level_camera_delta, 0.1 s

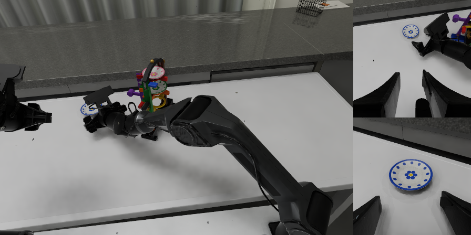R -289 558 599, -60 47 65, 74 3 67, 78. L -331 356 383, -2 71 70, 100 6 -4, 32. Camera 582, -3 70 72, 100 4 0

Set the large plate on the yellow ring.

R494472509508496502499 L500500500500500500501
